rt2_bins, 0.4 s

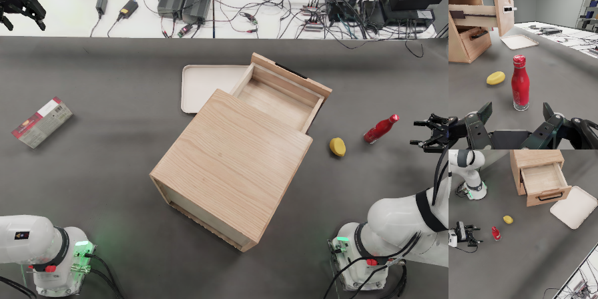R 385 -251 131, 39 77 -50, 88 -47 -2, 86. Camera -44 515 1044, 39 -4 -92, -4 -100 2

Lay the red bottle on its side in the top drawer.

0 130 132 119 128 124 131 0
